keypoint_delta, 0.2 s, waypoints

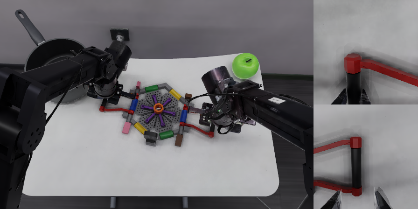R 180 780 309, 5 98 18, 97 -1 -23, 35. L -141 823 405, -12 98 15, 96 15 -24, 13. Camera 841, 1 91 42, 100 -2 0

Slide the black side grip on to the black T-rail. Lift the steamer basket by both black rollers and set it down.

R499499503505498504496499506 L499504499485498499511502493
